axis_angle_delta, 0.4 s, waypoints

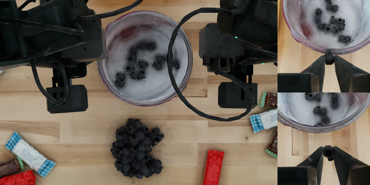R 80 -131 89, 1 43 -90, 100 -3 0, 13. L 75 78 102, 2 -43 -90, -100 -8 2, 12. Camera 2 -1 713, 2 -1 -100, 0 -100 1

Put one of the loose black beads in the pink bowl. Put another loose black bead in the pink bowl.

right position: -0.4 2.8 2.0; rotation: 0.91 0.04 0.41 5.4; gripper: 0.0
left position: -0.4 -3.0 2.0; rotation: -0.77 -0.11 -0.63 6.4; gripper: 0.0
